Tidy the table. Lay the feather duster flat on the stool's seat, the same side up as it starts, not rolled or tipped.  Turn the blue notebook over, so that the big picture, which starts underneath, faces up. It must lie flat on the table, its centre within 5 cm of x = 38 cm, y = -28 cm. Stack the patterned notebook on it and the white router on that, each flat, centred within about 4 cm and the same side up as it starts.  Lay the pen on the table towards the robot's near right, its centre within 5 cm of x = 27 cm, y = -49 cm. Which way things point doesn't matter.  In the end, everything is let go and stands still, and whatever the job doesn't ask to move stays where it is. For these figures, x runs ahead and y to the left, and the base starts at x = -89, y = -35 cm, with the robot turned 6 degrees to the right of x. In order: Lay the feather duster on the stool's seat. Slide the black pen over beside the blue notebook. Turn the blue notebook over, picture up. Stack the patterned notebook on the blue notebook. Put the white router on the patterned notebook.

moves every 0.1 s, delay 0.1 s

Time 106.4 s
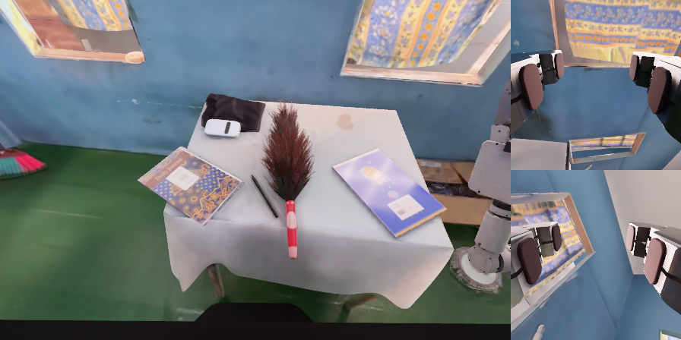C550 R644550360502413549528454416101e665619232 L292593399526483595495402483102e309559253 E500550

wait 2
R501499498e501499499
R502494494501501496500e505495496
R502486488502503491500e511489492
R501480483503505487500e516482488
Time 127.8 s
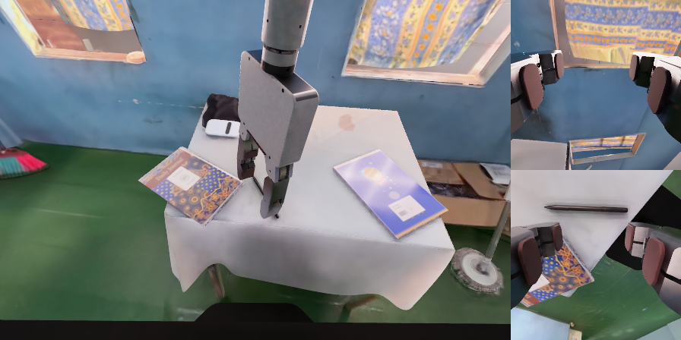C550 R500606328491599495543500410101e586494301 L291593399526483595495402483102e309559253 E500550

hold
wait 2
R497505501500499501466
R494510503500499501466
R495511503
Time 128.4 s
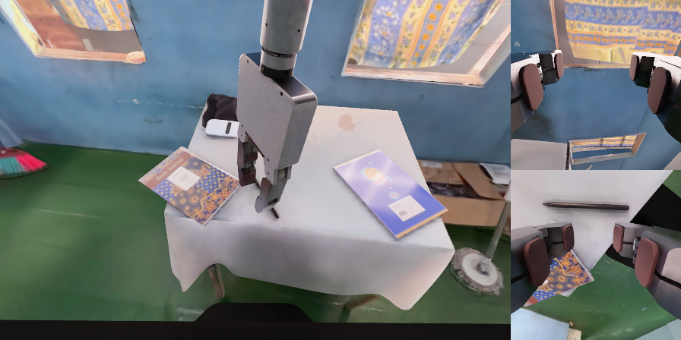C550 R499607328490599495544500410064e586495301 L291593399526483595495402483102e309559253 E500550

R497513501500500500505
R499514500e500511509
R501511500e501511509
R500510499
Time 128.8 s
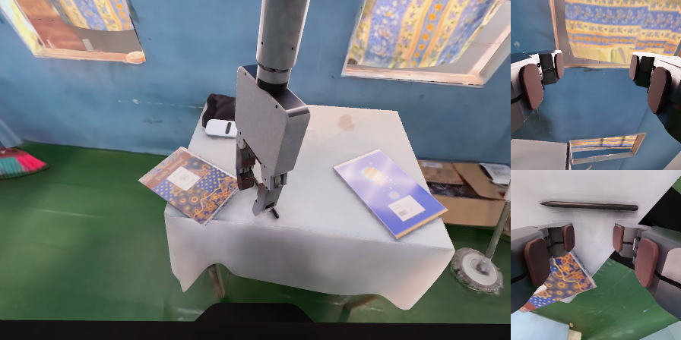C550 R498613329490599496544500410066e586498304 L291593399526483595495402483102e309559253 E500550

R500513500
R505509503499504500500
R511502506499507500500
R513500508500508500500
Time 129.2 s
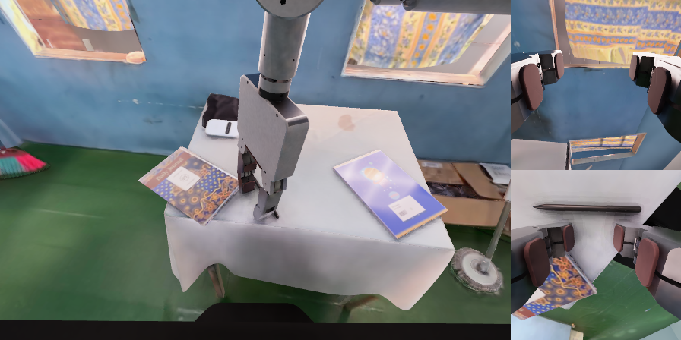C550 R500616330489599495541500409066e587500305 L291593399526483595495402483102e309559253 E500550

R512500507500509499500
R509500505500506499500
R509500505500508500500e512501503
R511500506500513500500e515499502
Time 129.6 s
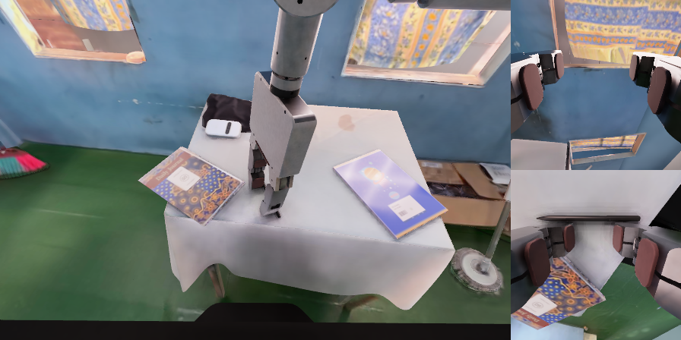C550 R504617332490599496529499404065e591498305 L291593399526483595495402483102e309559253 E500550

R510500505500511500500
R512499504500511500500
R514499504500512500500
R513500504501511500500
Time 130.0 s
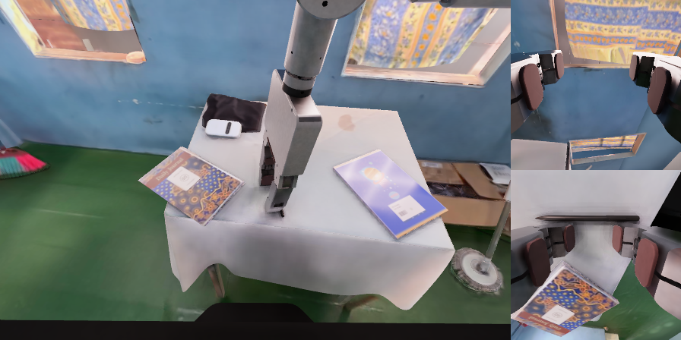C550 R509617334489599498512499401066e595497305 L291593399526483595495402483102e309559253 E500550

R513500503501510500500
R514499502500509500500
R514499503500509500500
R512500503500508500500
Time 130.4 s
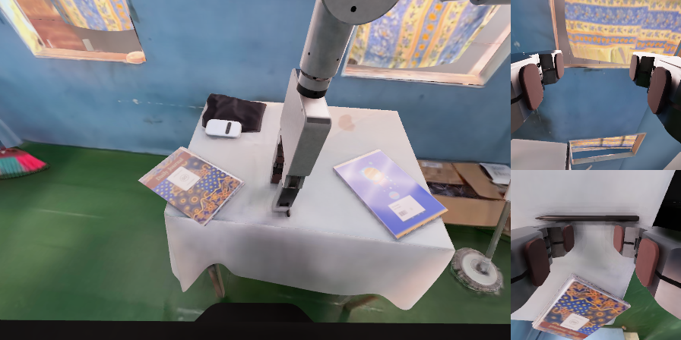C550 R514617335489599500496500400066e600494303 L291593399526483595495402483102e309559253 E500550

R512500500500506500500
R514500499500504500500
R515500499500504500500
R515500499500504500500
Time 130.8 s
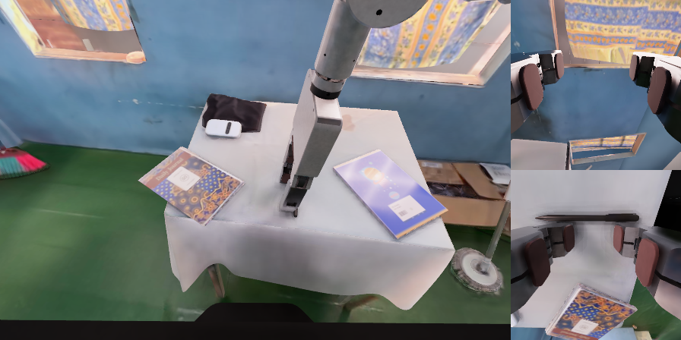C550 R520617335489599501488500401065e605492301 L291593399526483595495402483102e309559253 E500550

R515499499500504500500
R514499500500504500500
R511500500500503500500
R511500499500500500500
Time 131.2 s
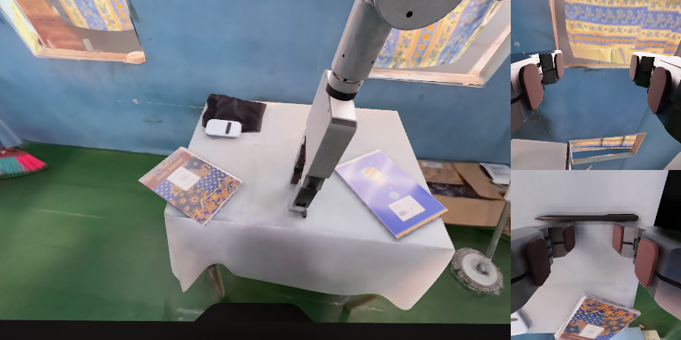C550 R525617335489599501482500402066e610491299 L291593399526483595495402483102e309559253 E500550

R513500497500497500500
R514500497500497500500
R515500498500497500500
R515500498500496500500
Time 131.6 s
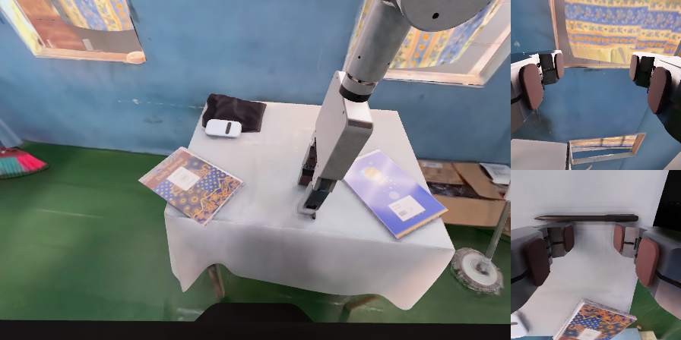C550 R531617334489599501485499401066e615491298 L291593399526483595495402483102e309559253 E500550

R514500497500496500500
R513499497500497500500
R514499498500495500500
R514500498500492500500
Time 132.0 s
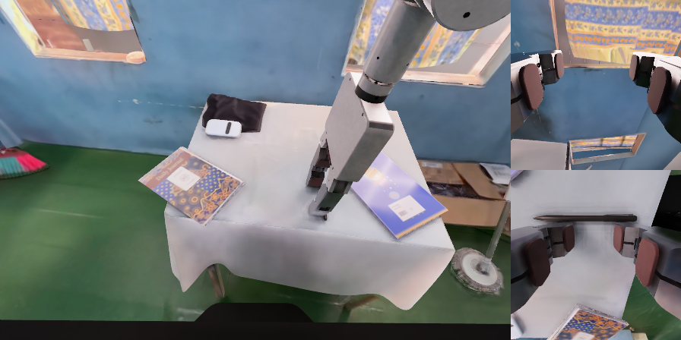C550 R537616332489599500492499400065e621491297 L291593399526483595495402483102e309559253 E500550

R514500498500491500500
R514500498500492500500
R513500499500491500500
R514500499500489500500
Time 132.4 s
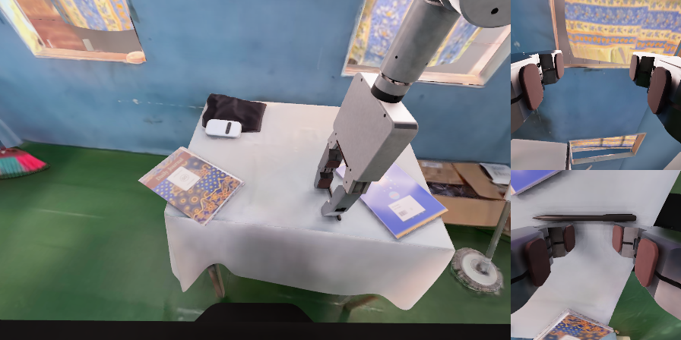C550 R543616331489599499505500400065e626492296 L291593399526483595495402483102e309559253 E500550

R514500499500489501500
R509500500500493501500e507499495
R509500501500493500500e504498496
R513500501500489499500
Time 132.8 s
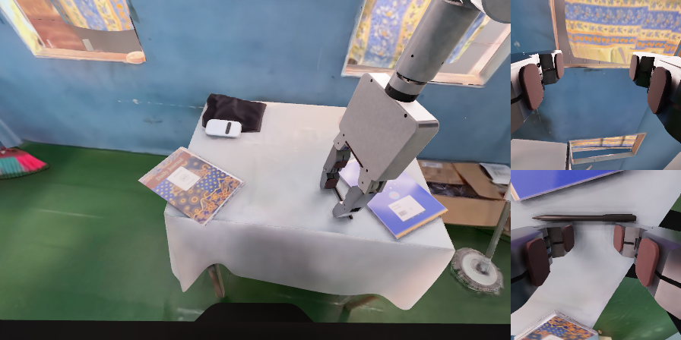C550 R548617331489599497519500402066e631494295 L291593399526483595495402483102e309559253 E500550

R514500501500488500500
R508500501500494501500
R508500502500495500500
R512500502500490500500
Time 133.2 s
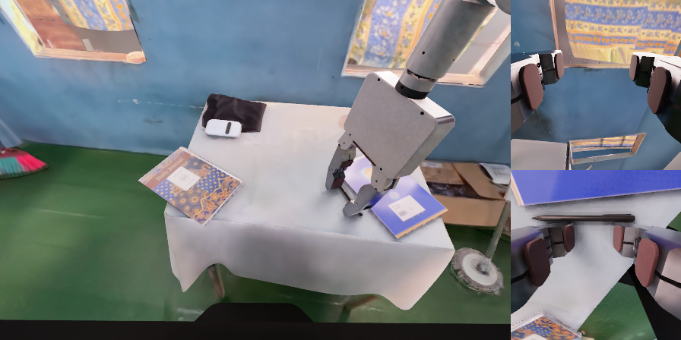C550 R552616332489599496532500405065e634495295 L291593399526483595495402483102e309559253 E500550

R513500502500489500500
R512500505500498500500e506499496
R512500507500506500500e505495493
R513500507500508500500
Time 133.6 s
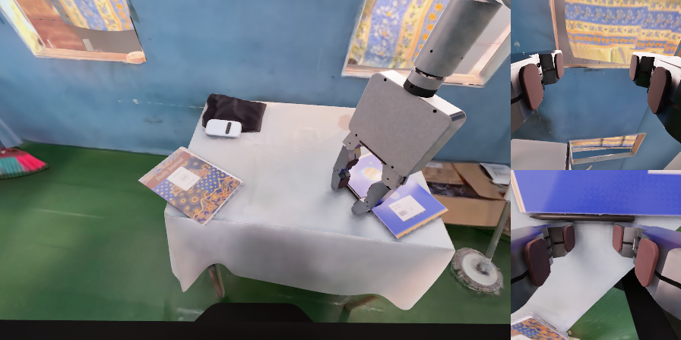C550 R557617333490599496540500408066e637496295 L291593399526483595495402483102e309559253 E500550

R511500506500506500500
R511499505500506500500
R512500506500508500500
R513500506500508500500
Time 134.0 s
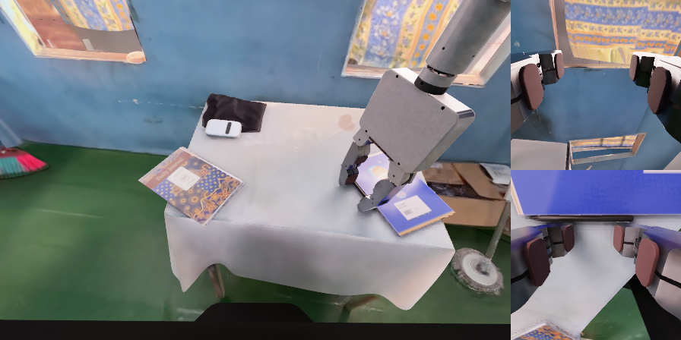C550 R562617335489599496530500405065e640496292 L291593399526483595495402483102e309559253 E500550

R510500504500506500500
R510500503500506500500
R513500504500508500500
R514500505500508500500e505494490
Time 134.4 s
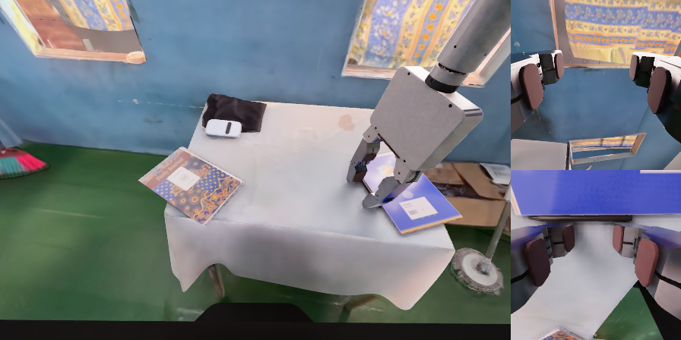C550 R567617337489599497520500402066e643495290 L291593399526483595495402483102e309559253 E500550

R511500503500506500500e502493492
R511499503500506500500
R513499503500507500500
R513500502500508500500
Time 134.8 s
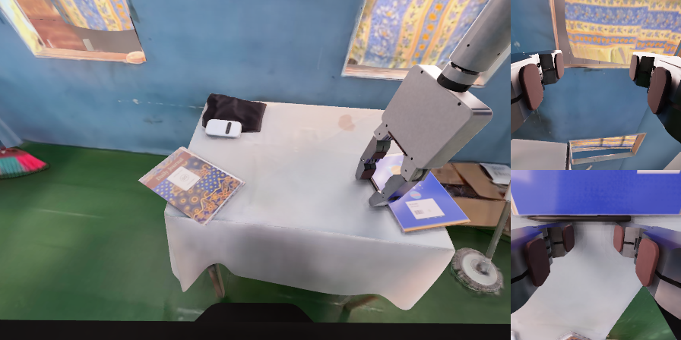C550 R572617339489599499510500400066e645494287 L291593399526483595495402483102e309559253 E500550

R511500502500507500500
R504494501500503500538
R498489501500501500535
R496487501500500500512
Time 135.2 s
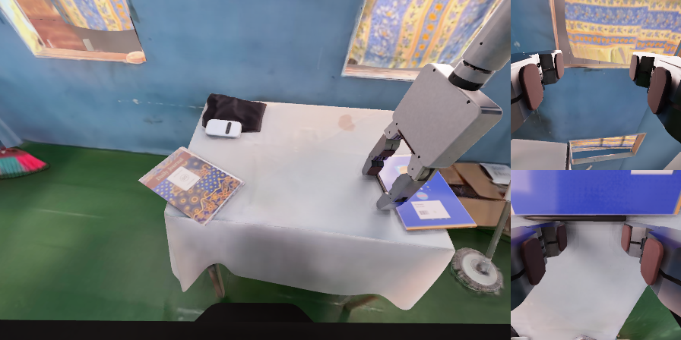C550 R575615339489599499502499400095e646493285 L291593399526483595495402483102e309559253 E500550

R496486500
R496486500e494492495
R496486500e493491495
R496487501
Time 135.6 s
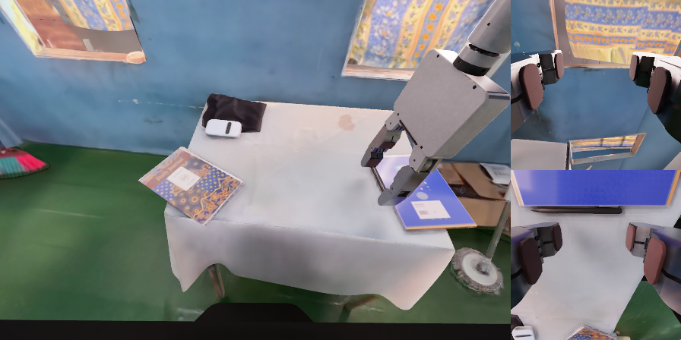C550 R573609339489599499502499400101e645491284 L291593399526483595495402483102e309559253 E500550

R497492501
R499498500
hold
hold
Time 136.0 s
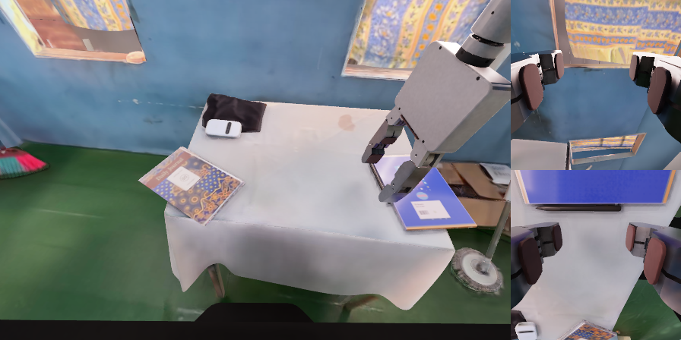C550 R573607340489599499502500400101e644489283 L291593399526483595495402483102e309559253 E500550

R505497503501502500500e503499497
R520489509502507500500e509497488
R539479516502514501500e518495477
R559470521504521502500e526495466
R576462521505527504500e534497453
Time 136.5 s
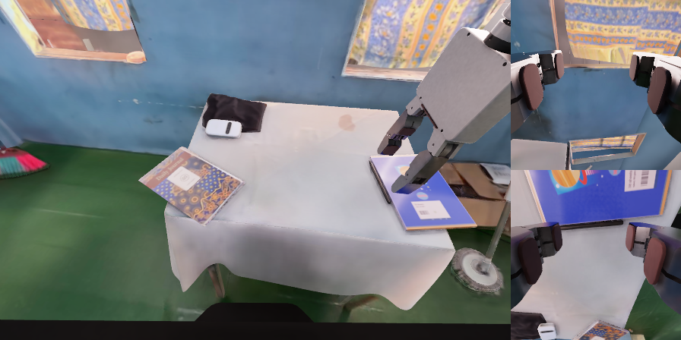C550 R584601344489599503487502401101e649488276 L291593399526483595495402483102e309559253 E500550

R589457515505531507500e539502444
R598455506505535511500e543510436
R602459493504537515500e545520431
R602469481503538519500e545533429
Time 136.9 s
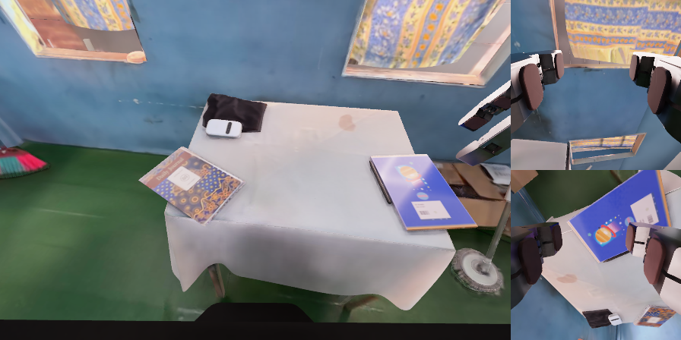C550 R623583348482597517443504418101e665491252 L291593399526483595495402483102e309559253 E500550

R595482470502538523500e543546431
R581498463501535527500e539558437
R566513461499531532500e535570445
R547528464498527535500e530579459
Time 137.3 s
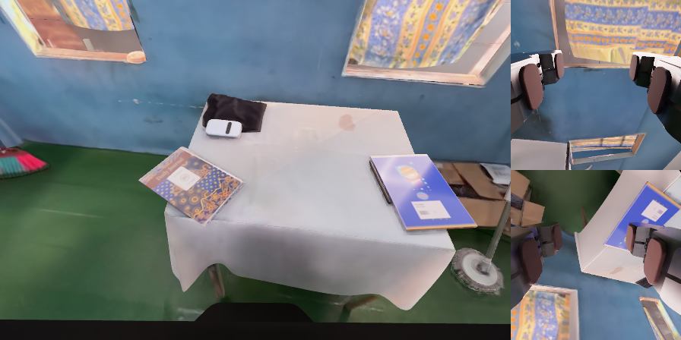C550 R661578334462587533412477459101e681511225 L292593399526483595495402483102e309559254 E500550

R527537473497522535500e523584473
R507544480495516535500e517586489
R489546490494511535500e511585504
R475544500493506533500e505580517
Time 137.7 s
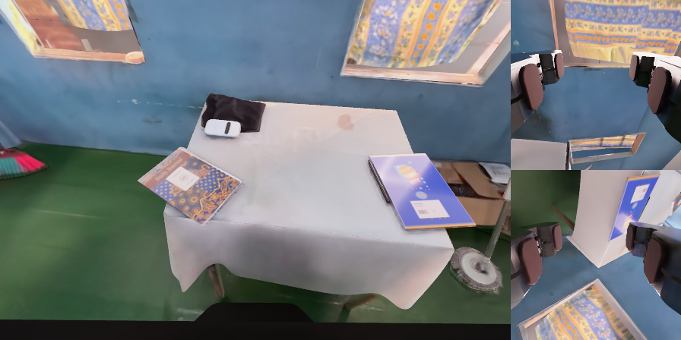C550 R670595323435562543428432489101e690545215 L292593399526483595495402483102e309559253 E500550

R465538507493501530500e500570528
R458531512493498527500e496562536
R455524515493495523500e493551539
R457517516493494519500e492541540
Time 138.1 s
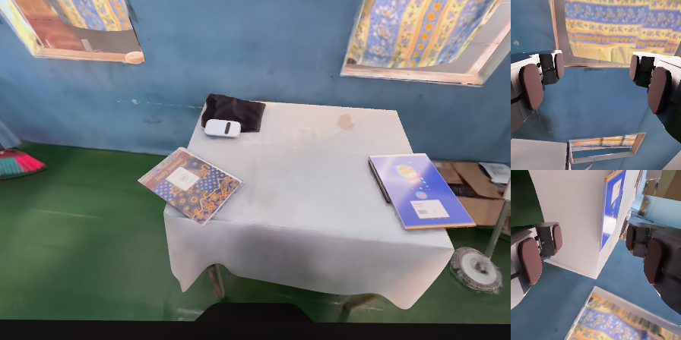C550 R655610325414535539462407499101e691573226 L292593399526483595495402483102e309559253 E500550

R461509516494494514500e491530538
R467506512496494510500e492522531
R476504509497495507500e494514524
R486501506498497504500e496507515
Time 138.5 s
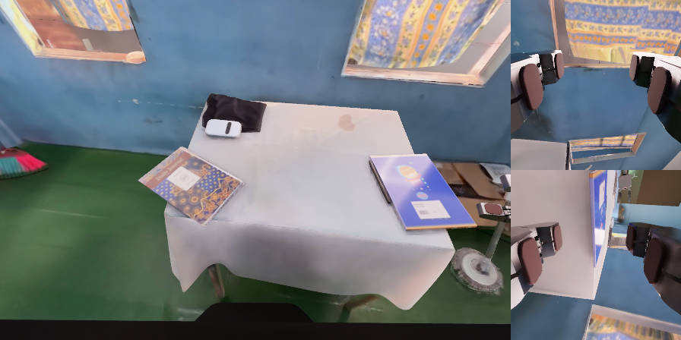C550 R640614330406520529480402505101e688585239 L292593399526483595495402483102e309559253 E500550

R494500503e499503506
hold
hold
hold
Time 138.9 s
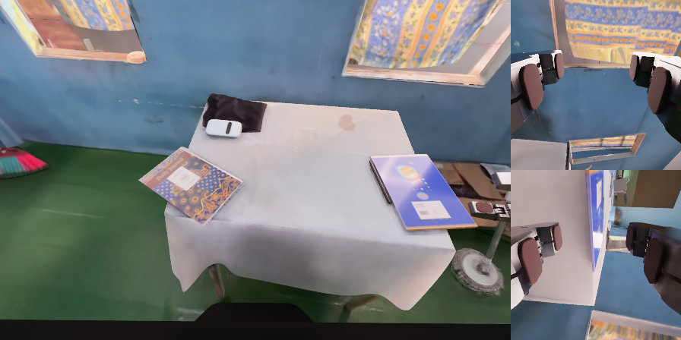C550 R638615331405518527483402505101e687587242 L292593399526483595495402483102e309559253 E500550

hold
R495501501
R489502503
R486503502
R487503502
R487504502
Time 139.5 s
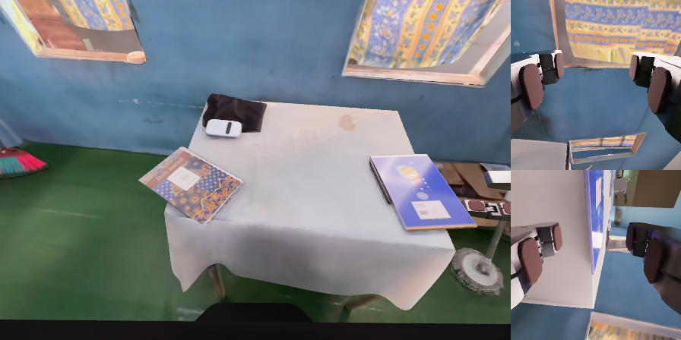C550 R633615333405518527483402505101e687587240 L292593399526483595495402483102e309559253 E500550

R489503502
R489503502
R487503503
R486503502
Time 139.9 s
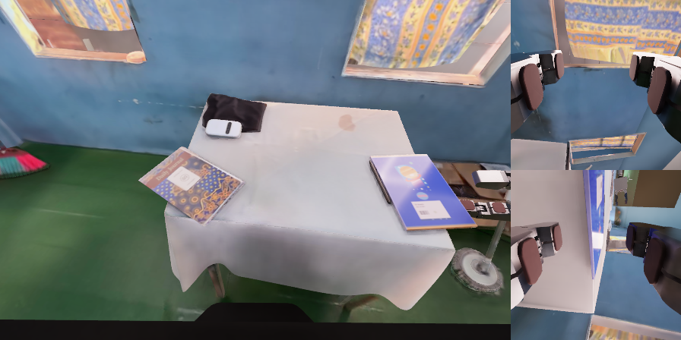C550 R628616334405518527483402505101e687587237 L292593399526483595495402483102e309559253 E500550

R486503502
R487503503
R489502502
R488502502
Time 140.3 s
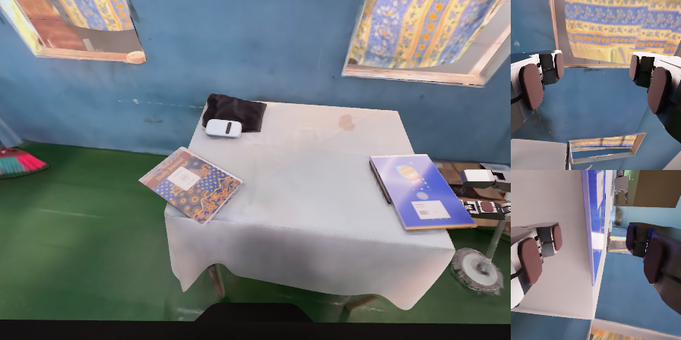C550 R623617336405518527483402505101e687587235 L292593399526483595495402483102e309559253 E500550

R488503503
R487503503
R486503503
R486503503
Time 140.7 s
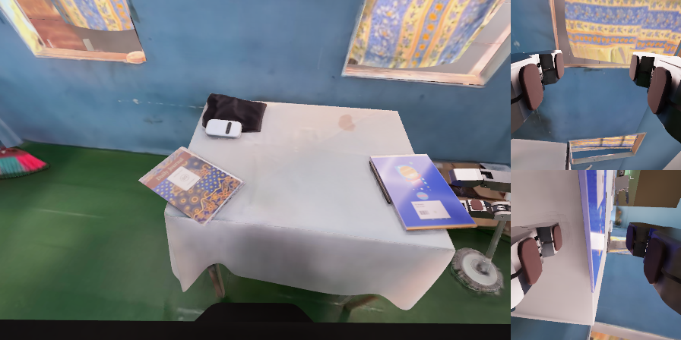C550 R618618337405518527483402505101e687587234 L292593399526483595495402483102e309559253 E500550

R489502502
R494501500500500501460
R498500500500500501460
R500500500500500500460
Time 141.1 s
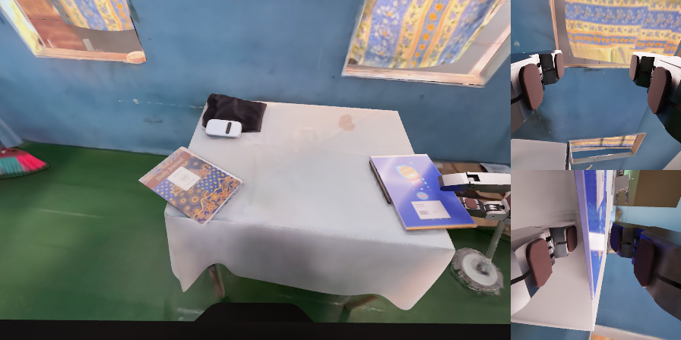C550 R614619338405517527484402505060e687587233 L292593399526483595495402483102e309559253 E500550

R500500500500500500460
R500500500500500500478
R500500500500500500481
R500500500500500500495
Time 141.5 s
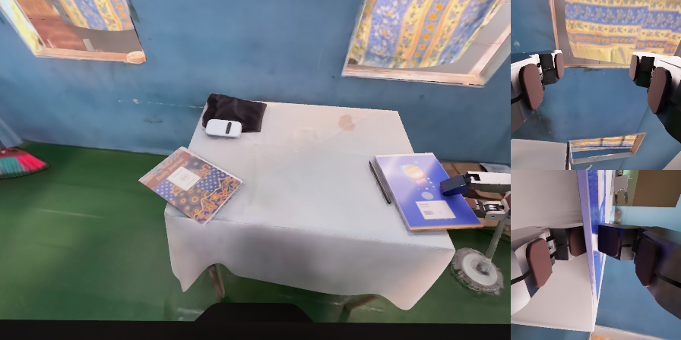C550 R614619338405517527484401506006e687587233 L292593399526483595495402483102e309559253 E500550

hold
hold
hold
R500494500501500502500
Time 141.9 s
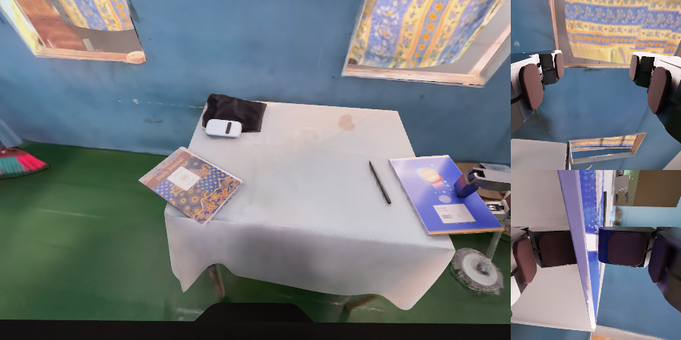C550 R614619338405517527484402506000e687587233 L292593399526483595495402483102e309559253 E500550

R500488500501500503500
R500486500501500503500
R500486500501500504500
R500487500501500504500
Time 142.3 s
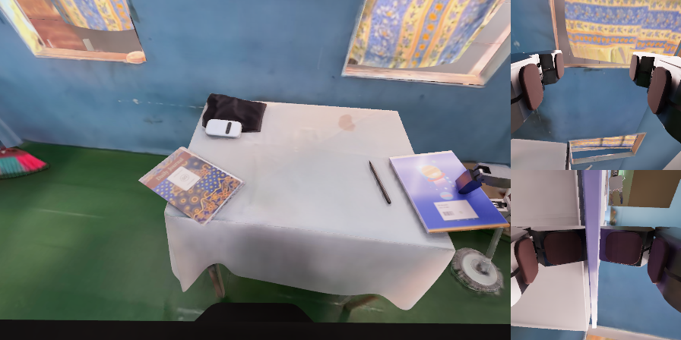C550 R614614338405513527488401504000e687587233 L292593399526483595495402483102e309559253 E500550

R500488500501500504500
R500487500501500504500
R501486500501500504500
R500486500501500504500
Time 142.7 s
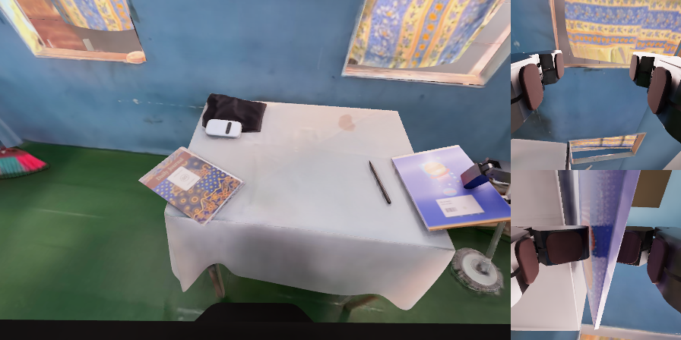C550 R614608338404507527494400502000e687588234 L292593399526483595495402483102e309559253 E500550

R500486501500500504500
R500486500500500504500
R500487500501500503500
R500494500
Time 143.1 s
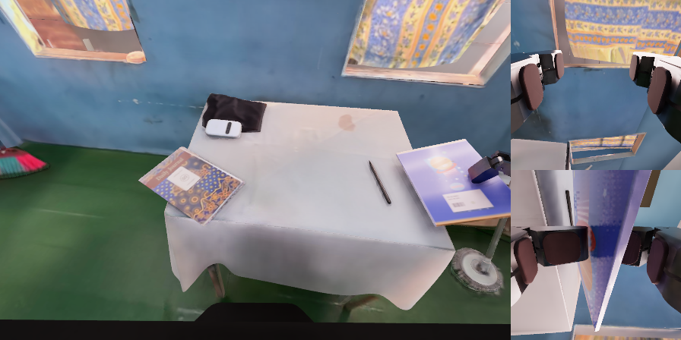C550 R614602338404501527499400501000e687588234 L292593399526483595495402483102e309559253 E500550

hold
hold
hold
hold
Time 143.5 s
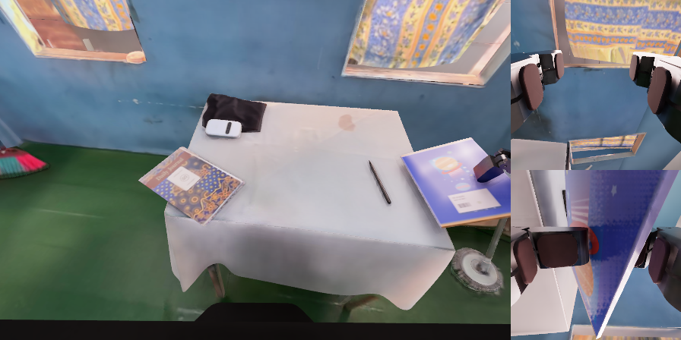C550 R614602338404500527500400500000e687588234 L292593399526483595495402483102e309559253 E500550

R502499500e501499498
R507496499501502500500e502495493
R514492498501504500500e504490485
R520488496501506500500e506483479
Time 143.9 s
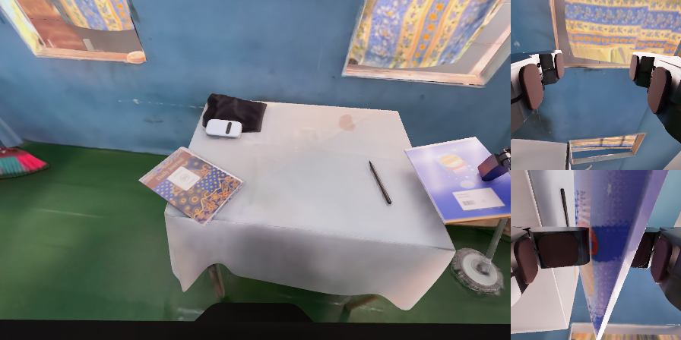C550 R616600338404500529501400500000e687586232 L292593399526483595495402483102e309559253 E500550

R525484496502507499500e507476475
R528481496503508498500e507469473
R530475497504509497500e507462473
R528470498503508496500e506454475
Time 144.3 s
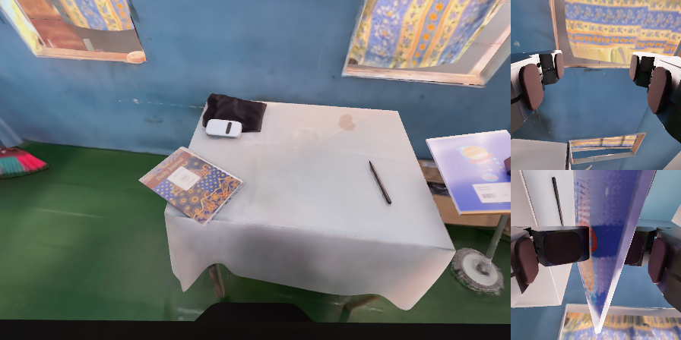C550 R626592336408499539499400495000e690576222 L292593399526483595495402483102e309559254 E500550

R525467501503508495500e504448481
R519462507504507494500e502441487
R509462512503505493500e500436498
R497462518503502493500e498433509
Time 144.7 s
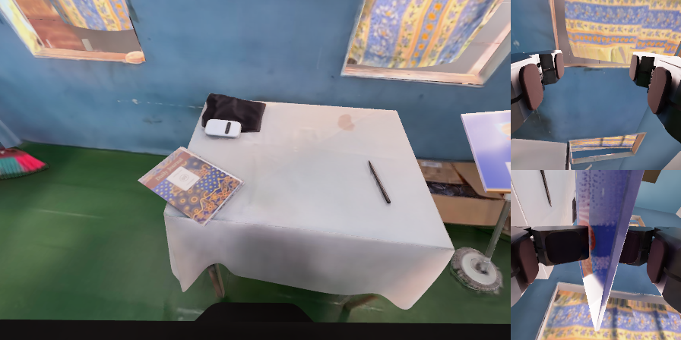C550 R636576338413503550491401490000e691553216 L292593399526483595495402483102e309559254 E500550

R485465524503500493500e495433521
R472471530502499494500e491436531
R458478534500496495500e488441541
R447487537499494496500e485451552
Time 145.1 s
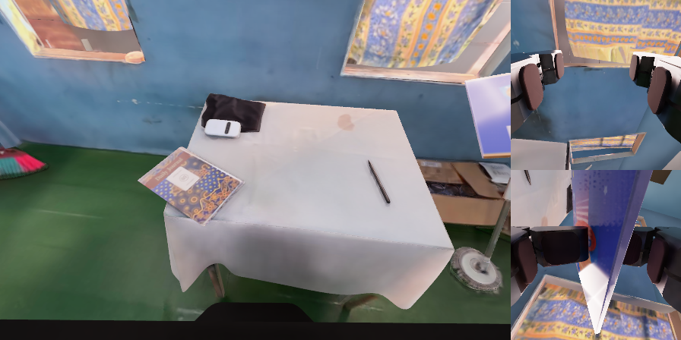C550 R628561350414508550483403485000e689527225 L292593399526483595495402483102e309559253 E500550

R435496539499493498500e481458560
R426506536497493500500e478468564
R421516532495492502500e476479567
R418522526495492503500e475491568
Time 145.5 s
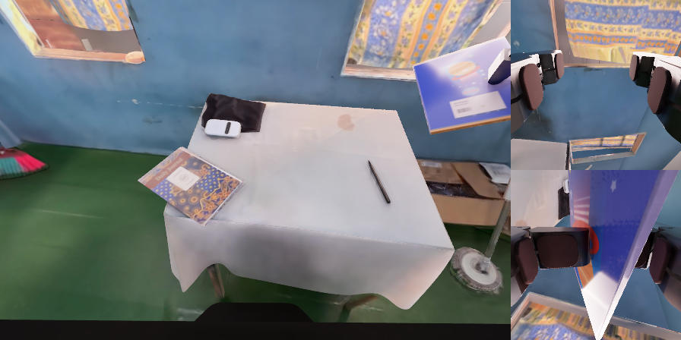C550 R600559367410509542483403485000e681511250 L292593399526483595495402483102e309559253 E500550

R418528521494493504500e474500565
R422530515493493506500e474508561
R427532510493494506500e475515556
R435531505493495505500e477517547
